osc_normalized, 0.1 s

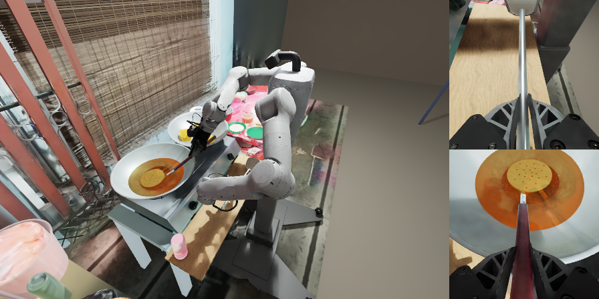R 360 270 438, 35 39 -85, 73 -69 -2, 20. L 127 254 265, -18 -69 -70, -98 13 12, 12. Camera -119 907 1103, 33 -71 -62, -91 -42 0

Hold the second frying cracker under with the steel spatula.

[0.000, 0.000, 0.000, 0.000, 0.000, 0.000, 1.00, 0.022, 0.125, 0.053, 0.058, 0.051, -0.028, 1.00]
